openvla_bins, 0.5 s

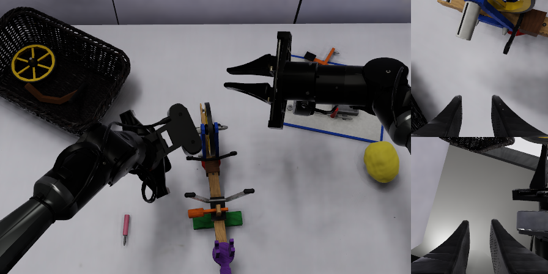R 45 -89 772, -94 -8 33, -11 99 -9, 17. L -86 26 862, 12 -1 99, 41 91 -4, 25. Camera 931, 0 -40 -92

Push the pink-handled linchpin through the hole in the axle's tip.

134 131 94 89 117 157 39 115 159 136 97 114 66 65
